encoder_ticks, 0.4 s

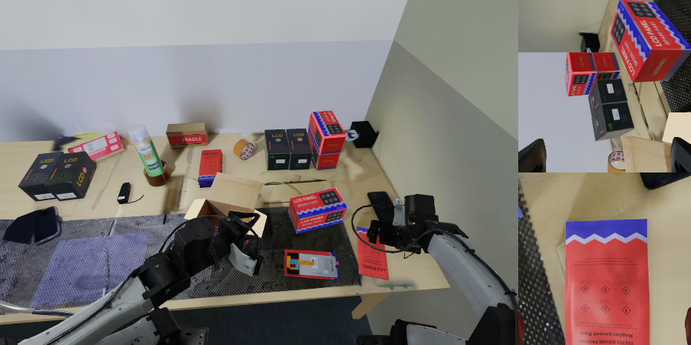R joints -7 71 46 -39 -5 6, 287 -329 101, 45 3 -89, -17 -98 -12, 98. L joints -45 46 37 -10 1 85, 221 83 248, 66 -68 -32, -29 16 -94, 74. Camera -106 49 810, 68 3 -73, 4 -100 -1
1969,2852,2574,1601,1990,2113,98,1532,2572,2468,1938,2057,3011,74

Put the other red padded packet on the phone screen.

1968,2855,2563,1603,1998,2115,98,1532,2572,2468,1938,2057,3011,75
